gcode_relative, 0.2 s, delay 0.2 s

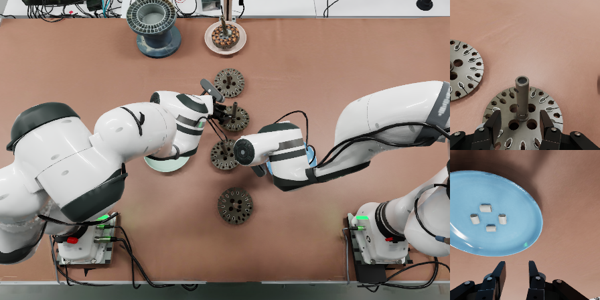R 272 -201 117, 38 -49 -78, 80 60 1, 32. L 416 13 88, 30 -64 -71, -80 -57 17, 51. Camera -93 25 1043, 34 0 -94, 0 -100 0

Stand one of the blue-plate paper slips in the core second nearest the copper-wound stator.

T1 G91 G1 X-4.6 Y-1.2 Z-7.5 A-2.1 B-1.0 C-0.1 S32.4
T2 G91 G1 X0.0 Y0.0 Z0.0 A0.0 B0.0 C0.0 S50.4
